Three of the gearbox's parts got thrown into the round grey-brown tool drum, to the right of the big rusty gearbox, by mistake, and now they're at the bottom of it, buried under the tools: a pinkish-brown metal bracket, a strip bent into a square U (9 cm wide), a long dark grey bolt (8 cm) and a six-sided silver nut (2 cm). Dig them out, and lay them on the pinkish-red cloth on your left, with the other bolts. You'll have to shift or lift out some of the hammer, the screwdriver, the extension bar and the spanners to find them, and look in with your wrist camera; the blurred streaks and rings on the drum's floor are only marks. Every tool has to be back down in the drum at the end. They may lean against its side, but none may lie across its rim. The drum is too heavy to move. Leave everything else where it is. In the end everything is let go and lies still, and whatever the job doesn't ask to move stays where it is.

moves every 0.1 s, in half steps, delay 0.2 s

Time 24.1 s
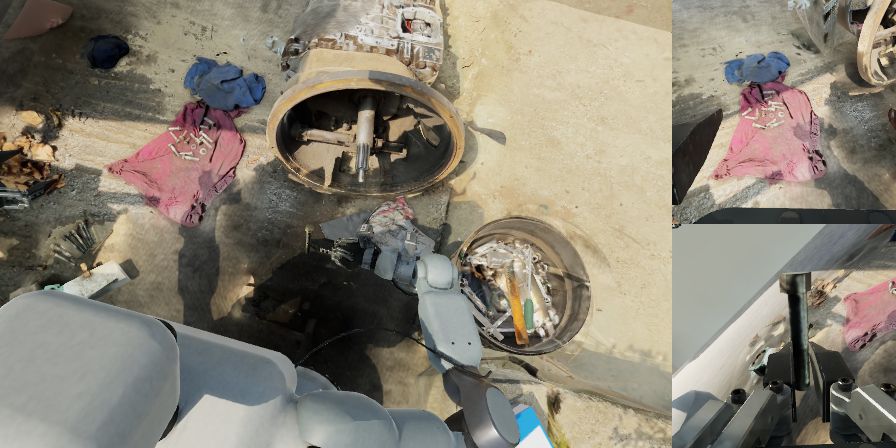C577 R481772301404509526526564573012e560718205 L355716328551557564580495440102e324684191

L525552506499500470500e514552511
L535558508497502466500e516558515
L548566508497504461500e519564522
L559570512496504460500e522568527
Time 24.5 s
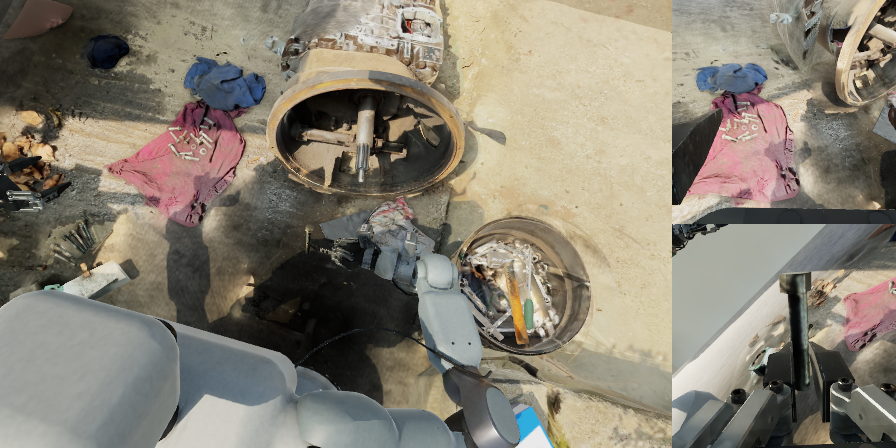C577 R481772301404509526526564573012e560718205 L360725329562547563577479440102e327693193

L573574509495506458500e524570531
L589572511495510458500e525570539
L604574508495512458500e526572545
L618570506496516460500e529570551
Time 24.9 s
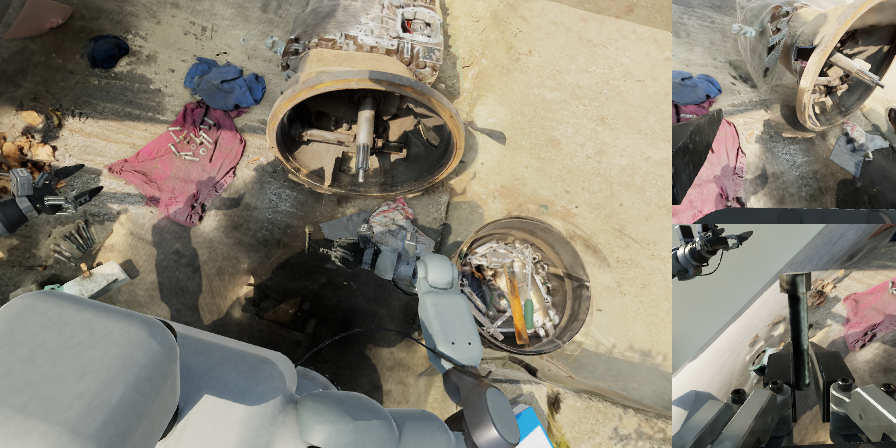C577 R481772301404509526526564573012e560718205 L373738330575529559565458437102e331706199

L631568501494518461500e531570556
L640560497495520462500e534566561
L649554491497522466500e536562565
L652548485496524469500e536556571
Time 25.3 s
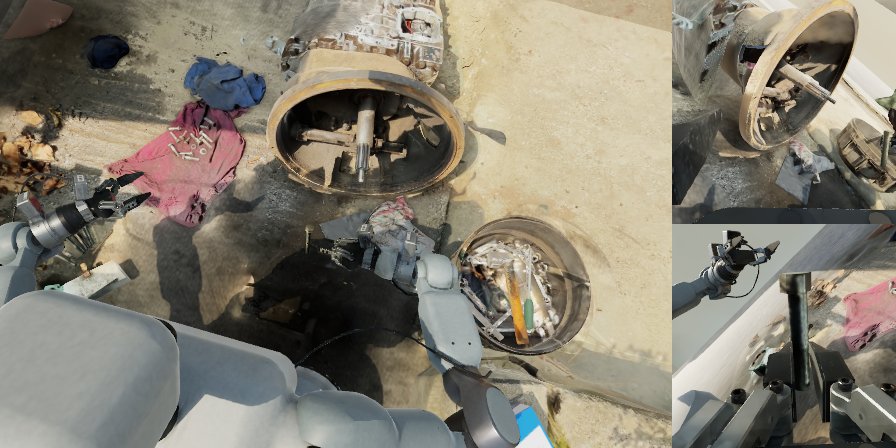C577 R481772301404509526526564573012e560718205 L397751331587508549543440432102e337720209

L653540478497528470500e535552574
L652534470497528475500e536546576
L645528464499528480500e535538574
L634524456500530482500e535532574
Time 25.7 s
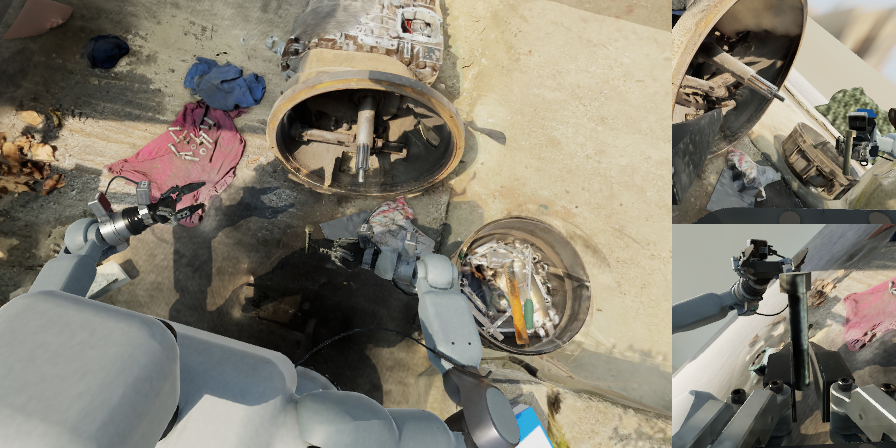C577 R481772301404509526526564573012e560718205 L427760327594488532516433428102e344731223

L622520455500528487500e535526572
L608520453502528490500e533520569
L594516451503526492500e531516565
L580518455502524495500e527512560
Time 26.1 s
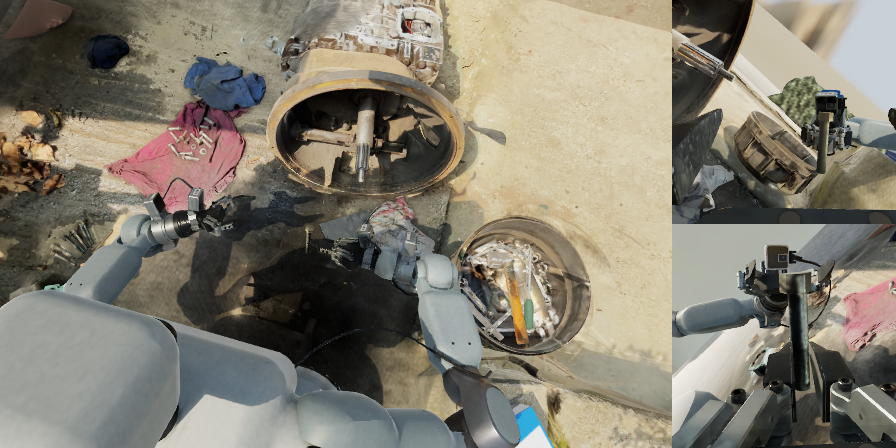C577 R481772301404509526526564573012e560718205 L453764318597477512494433426102e350737237

L566516457503522496500e523508553
L552514464503518496500e522506545
L538510473504514498500e517504536
L527510478502510499500e512502525
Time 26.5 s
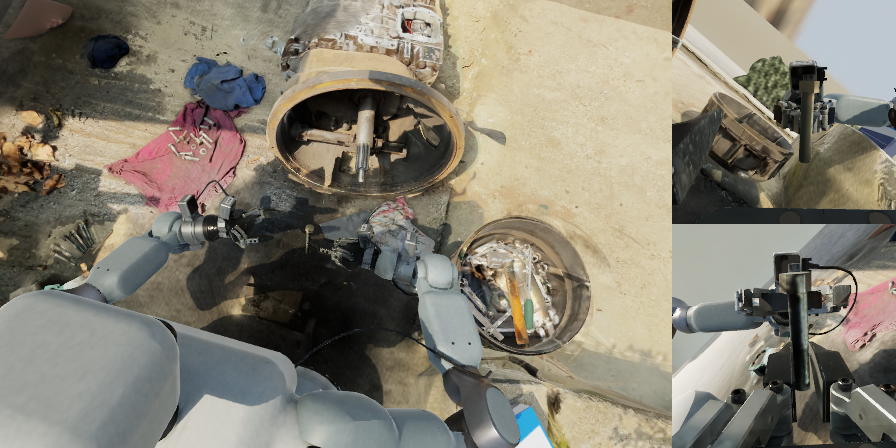C577 R481772301404509526526564573012e560718205 L468767309596473496479435427102e355739248

L516506488502506499500e507500514
L508504494e503500507
hold
hold
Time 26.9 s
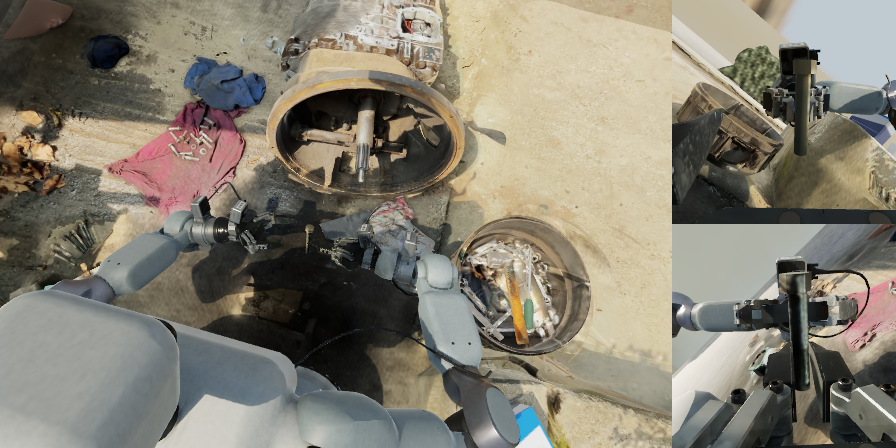C577 R481772301404509526526564573012e560718205 L473769305596473490474436428102e358739253

hold
hold
R490502503 L500498500500500500460
R484504503 L500498500500500500460
R477504502 L500500500500500500460
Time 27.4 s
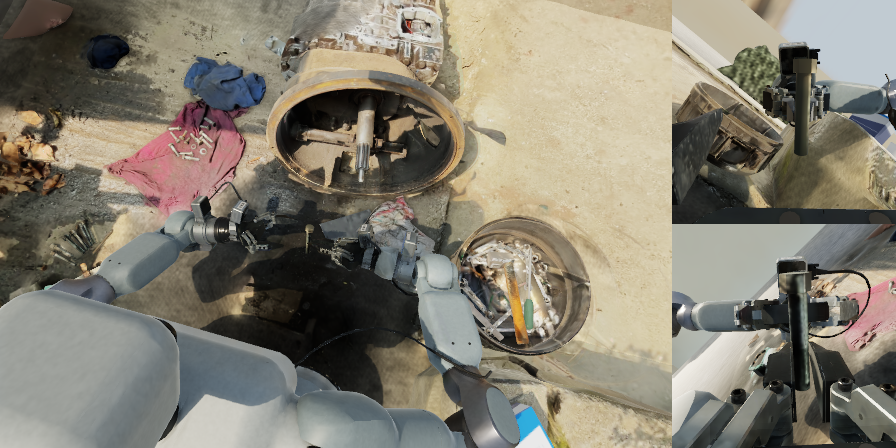C577 R481772301404509526526564572012e560718205 L473769305596473490474436428097e358739253

R478502500 L498500501500500500461
R480502501 L498500501500500500473e488492512
R482502500 L500500500500500500485e485490516
R482502500
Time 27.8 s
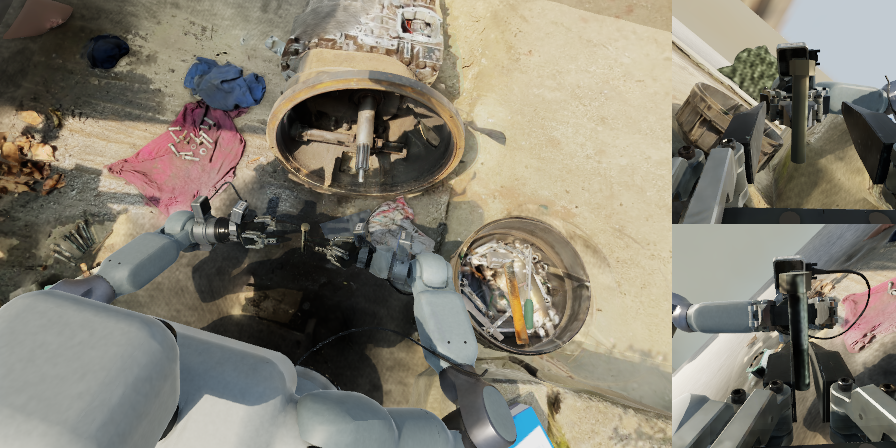C577 R478773302404509527526564572012e559719205 L473769305596472490474436428044e358739253

R482502500e503498510
R484502499e504496509
R487500500
R488498503
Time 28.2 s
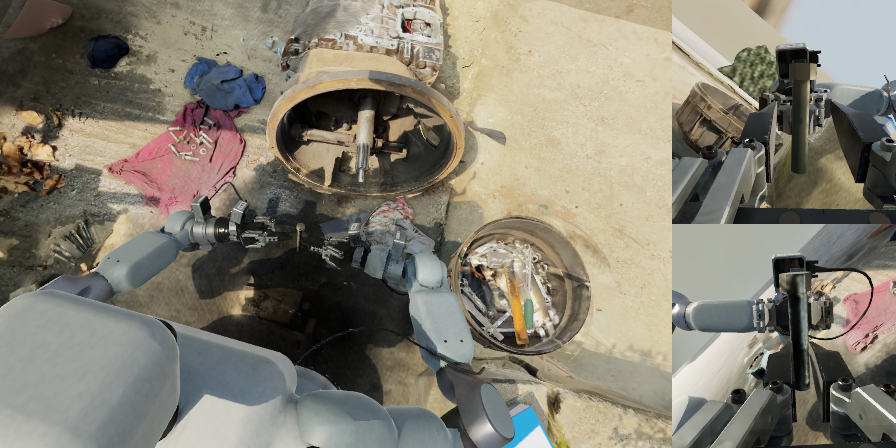C577 R475774302404509527526564572012e558720206 L473769305596473489474436428035e356738255

R487498502 Le487490515
R487500500 Le487490515
R487500500
R487500500
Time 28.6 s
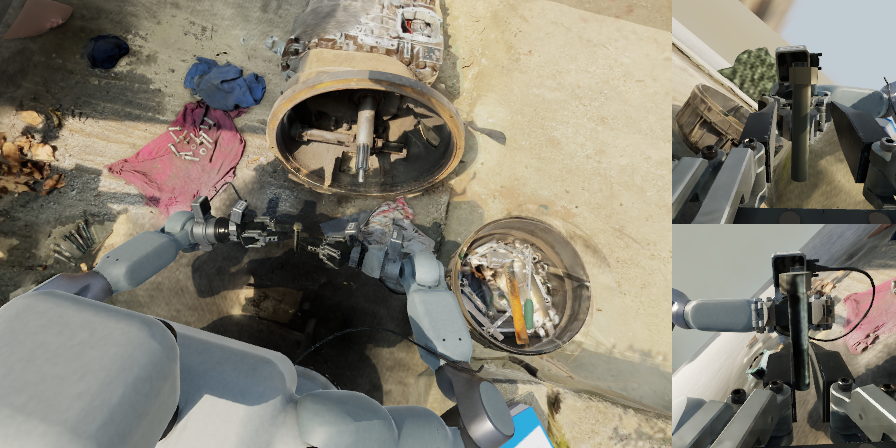C577 R474774303404509527526564572012e558720207 L473769305596472490474436428035e356738256

R487500500
R487500500
R485500501
R487500500 Le489492514
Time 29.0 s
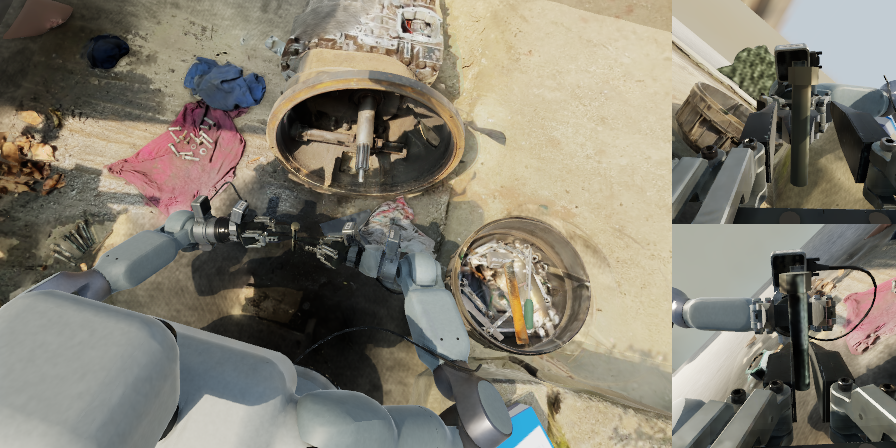C577 R472774303404510527526564572012e558721207 L473769305596473489474436428035e355737257

R490500498 L498500501500500500465e491492513
R495500498 L499502498501502502465
R496498500 L500500500500500500477
L500498500500500500489
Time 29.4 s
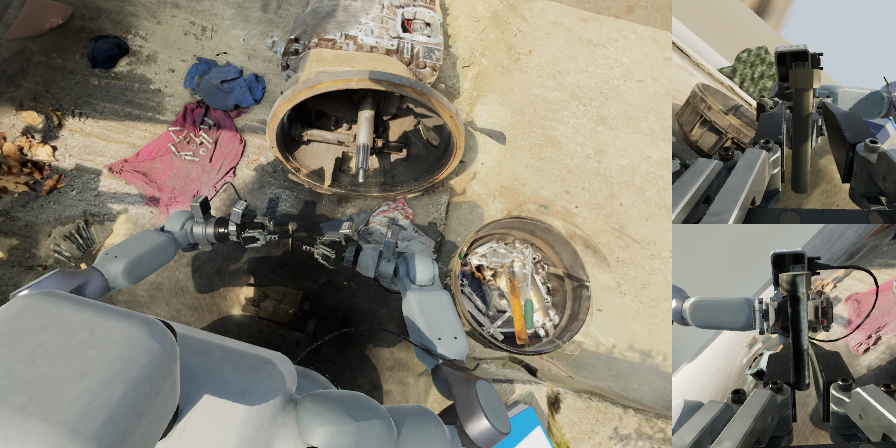C577 R471775303404509527526564572012e557721207 L473769305596473490474436428018e354737259

L500498500500500500489
L500498500500500500489
hold
hold
hold
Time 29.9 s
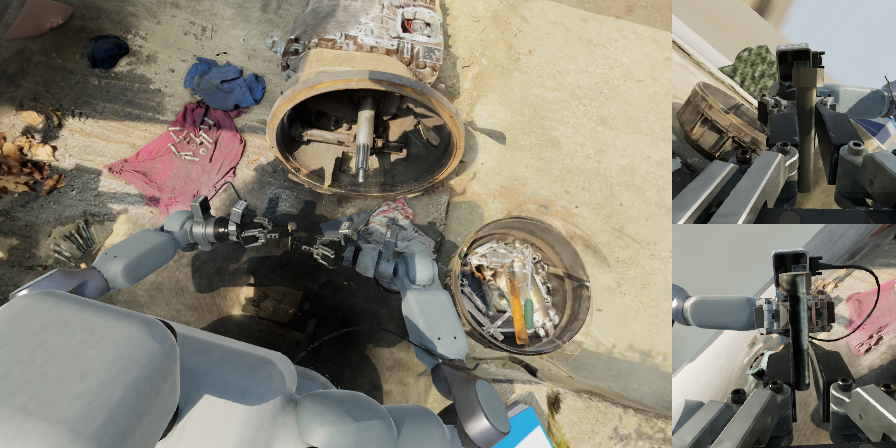C577 R470775303404509526526564572012e557721207 L473769305596473490474436428012e354736259

hold
R497500499500500500516
R497500499500500500516
R499500498498500501514
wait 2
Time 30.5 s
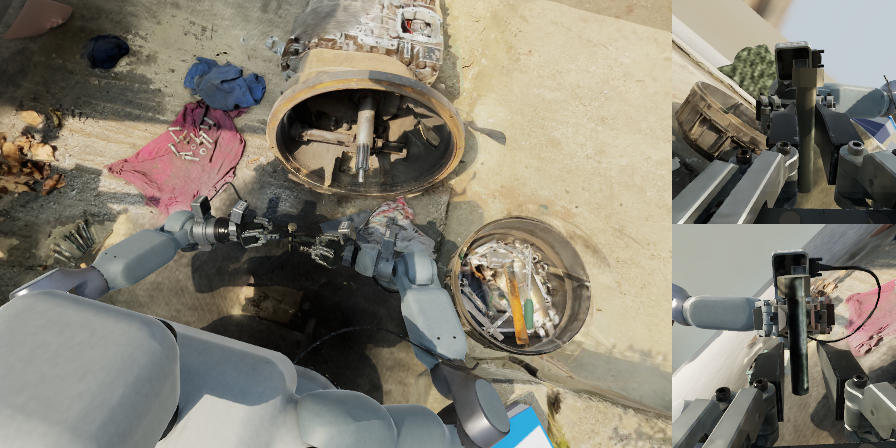C577 R470774303404509526526564573025e557721207 L473769305596473489474436428012e354736259

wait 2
R518496496500500500505
R532494493500500500505
R536494496
R528494498500500500507
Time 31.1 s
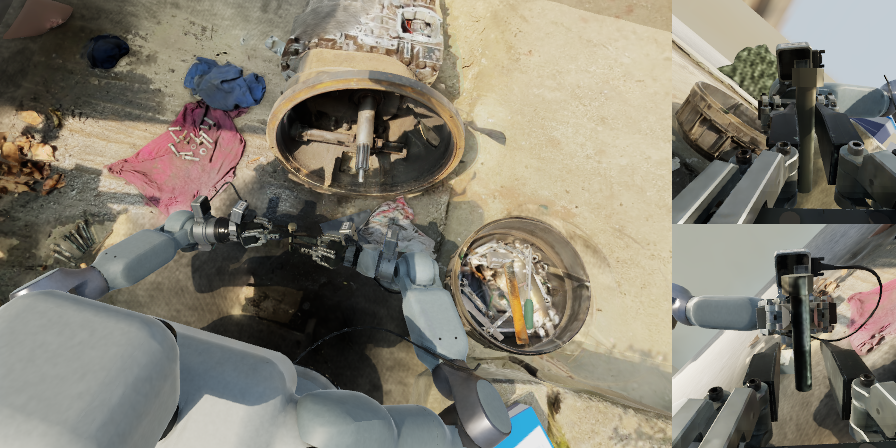C577 R472774302404509526525564572030e558721207 L473769305596473489474436428012e354736259

R521494499500500500506
R521496501
R518494500
R516494501
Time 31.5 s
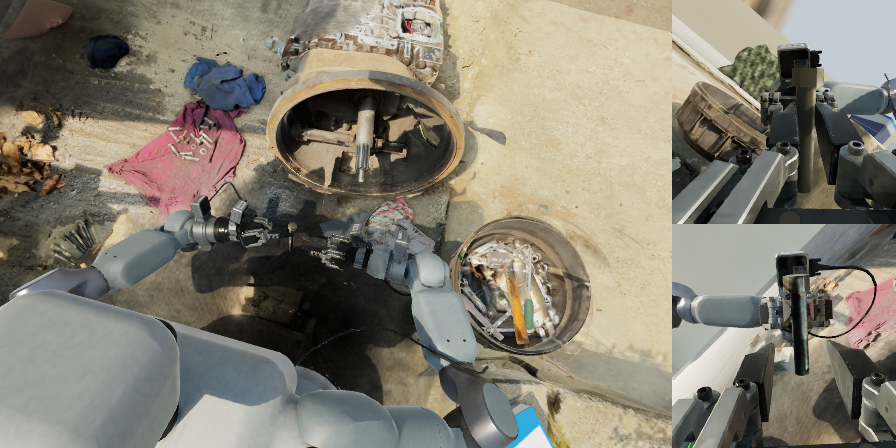C577 R477773301404509526525565572037e560719206 L473769305596473490474436428012e354736259

R516494501
R515496499
R512496501e512486506
R506498504e510490506
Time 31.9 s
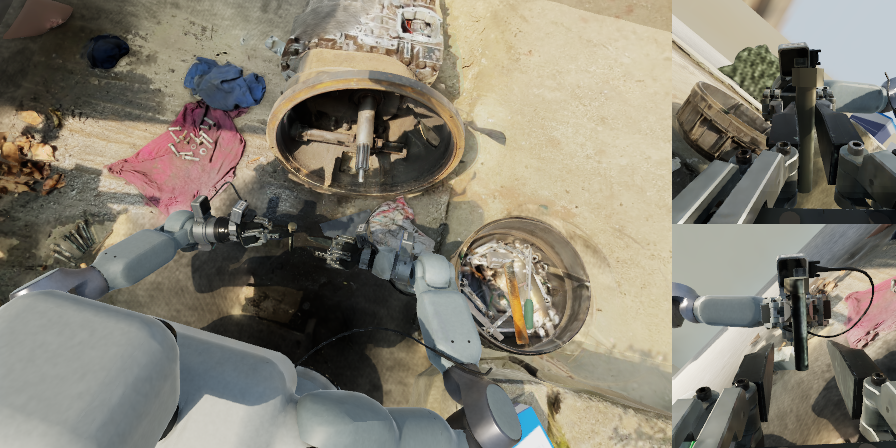C577 R480772301404509526525565572037e561717206 L473769305596473490474436428012e354736259

hold
hold
hold
L499514503501502506490e499498507
